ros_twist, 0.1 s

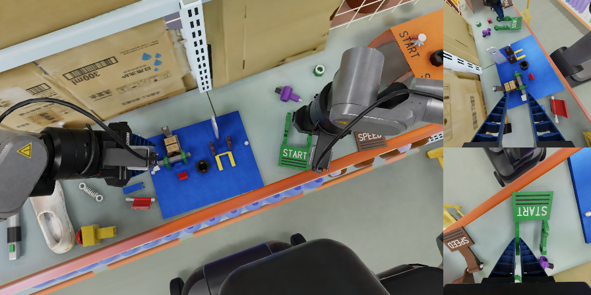R 322 -256 32, 0 0 -100, 48 88 0, 8. L 370 111 109, -9 -63 -77, -92 34 -18, 35. Camera 205 11 846, 18 -6 -98, -33 -94 0

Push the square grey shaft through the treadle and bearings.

right_twist: {linear: {x: 0.000, y: 0.000, z: 0.000}, angular: {x: 0.00, y: 0.00, z: 0.00}}
right_gripper: {position: 0.000}
left_twist: {linear: {x: -0.021, y: 0.063, z: -0.120}, angular: {x: -0.22, y: 0.48, z: 0.87}}
left_gripper: {position: 0.035}
